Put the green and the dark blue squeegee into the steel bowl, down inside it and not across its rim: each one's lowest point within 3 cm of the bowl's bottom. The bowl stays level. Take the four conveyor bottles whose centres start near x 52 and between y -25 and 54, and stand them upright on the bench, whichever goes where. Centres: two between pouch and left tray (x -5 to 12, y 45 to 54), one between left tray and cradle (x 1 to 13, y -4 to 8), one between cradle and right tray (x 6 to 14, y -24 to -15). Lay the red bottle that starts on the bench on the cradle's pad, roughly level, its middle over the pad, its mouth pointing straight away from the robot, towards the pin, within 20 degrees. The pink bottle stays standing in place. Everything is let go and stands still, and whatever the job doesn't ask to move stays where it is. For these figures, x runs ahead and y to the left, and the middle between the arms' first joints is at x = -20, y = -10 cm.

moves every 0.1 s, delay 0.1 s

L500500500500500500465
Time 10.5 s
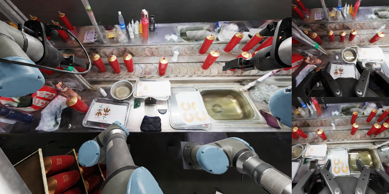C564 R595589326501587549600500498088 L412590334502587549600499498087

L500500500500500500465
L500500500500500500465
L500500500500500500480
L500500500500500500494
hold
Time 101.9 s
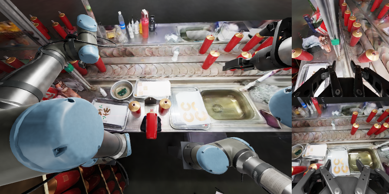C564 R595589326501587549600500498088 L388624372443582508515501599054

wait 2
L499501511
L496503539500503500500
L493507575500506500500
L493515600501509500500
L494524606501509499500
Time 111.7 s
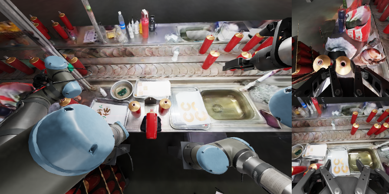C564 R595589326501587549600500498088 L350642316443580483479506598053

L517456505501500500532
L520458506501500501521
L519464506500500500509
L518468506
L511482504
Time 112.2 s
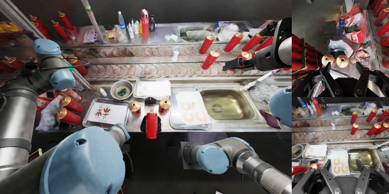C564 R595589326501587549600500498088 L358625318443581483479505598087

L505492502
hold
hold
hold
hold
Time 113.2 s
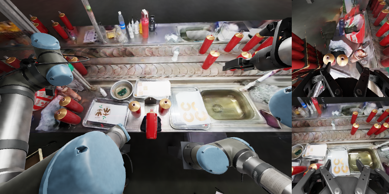C564 R595589326501587549600500498088 L359621319443580483479506598087

hold
hold
hold
hold
hold
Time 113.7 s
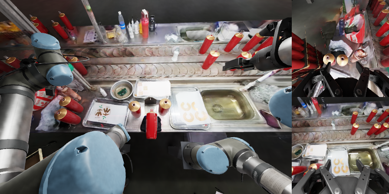C564 R595589326501587549600500498088 L359621319443580483479506598087

done
